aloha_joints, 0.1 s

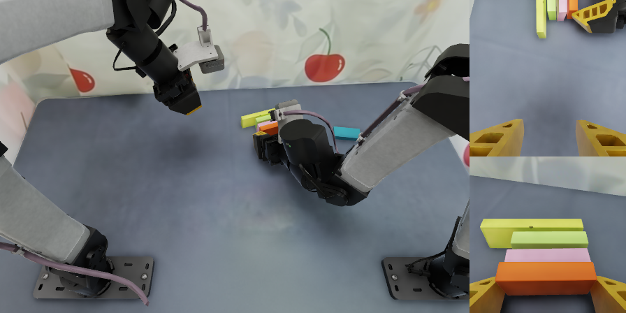R joints 53 112 32 52 33 14, 315 -31 26, 87 28 -40, 31 -95 2, 60. L joints -19 91 75 -57 21 51, 307 144 144, 14 -42 -90, -95 -31 0, 37. Camera -100 59 542, 56 0 -83, 0 -100 0
[-0.325, 1.595, 1.301, -0.994, 0.372, 0.882, 0.39, 0.933, 1.957, 0.566, 0.902, 0.574, 0.248, 0.64]

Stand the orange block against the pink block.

[-0.325, 1.595, 1.301, -0.994, 0.372, 0.882, 0.40, 0.933, 1.972, 0.572, 0.900, 0.584, 0.247, 0.58]
